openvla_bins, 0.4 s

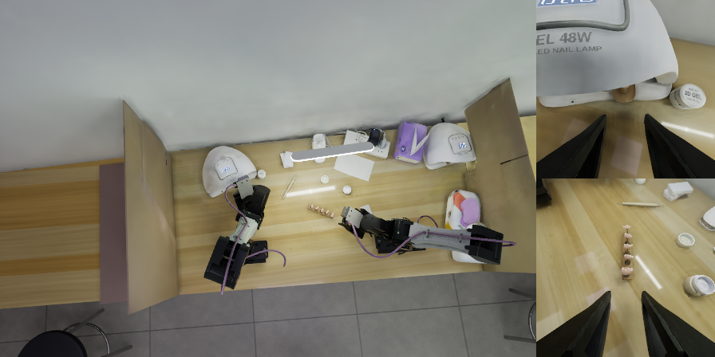R 295 160 1373, -65 -12 75, 40 -89 20, 39. L -96 45 1415, -29 -46 84, 92 -38 11, 48. Camera 1423, 0 -23 -97

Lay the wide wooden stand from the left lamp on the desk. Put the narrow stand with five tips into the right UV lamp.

111 120 124 134 109 132 109 125 116 130 131 129 131 136
